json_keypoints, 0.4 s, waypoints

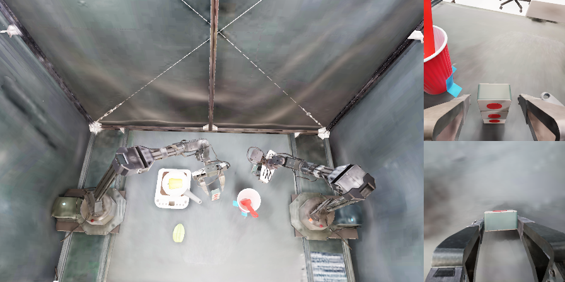R 213 -225 25, 17 43 -89, 93 -37 -1, 35. L 82 -28 94, -80 -28 -53, -34 94 1, 58. Camera -220 5 1234, 43 -1 -90, 2 -100 2
{"right": {"points": [193.1, -277.1, 131.5, 188.0, -215.0, 25.3, 238.8, -235.6, 25.0]}, "left": {"points": [177.5, 5.3, 158.6, 68.6, 8.2, 95.0, 95.0, -64.9, 93.9]}}

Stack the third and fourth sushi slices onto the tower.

{"right": {"points": [182.0, -263.5, 189.4, 180.7, -200.4, 85.3, 217.9, -219.3, 81.8]}, "left": {"points": [207.3, 18.5, 194.3, 98.5, 20.4, 130.3, 125.8, -53.1, 129.8]}}
